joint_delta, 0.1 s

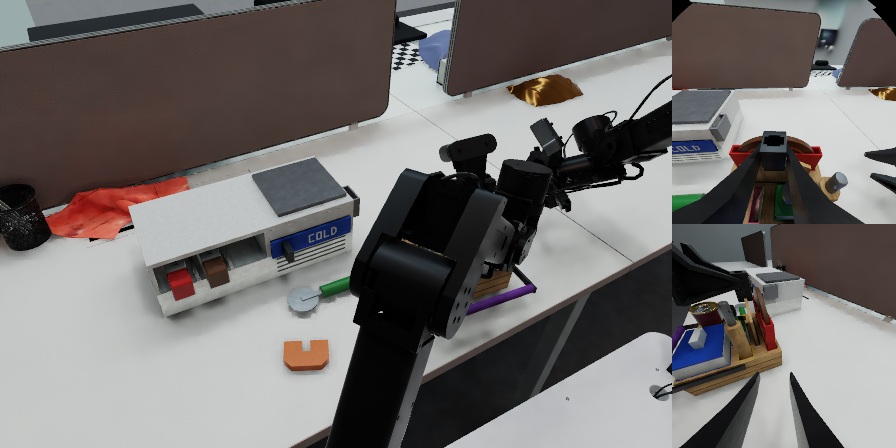R joints -20 105 55 -11 -71 -61, 385 -259 104, 43 86 -28, 89 -45 0, 33. L joints -61 120 80 23 -56 -14, 385 -99 161, 97 -9 -24, -9 -100 0, 26. Camera -113 349 631, 68 -35 -65, -45 -89 0

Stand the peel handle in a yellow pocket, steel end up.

R500500500500500500501 L501509494513498499474
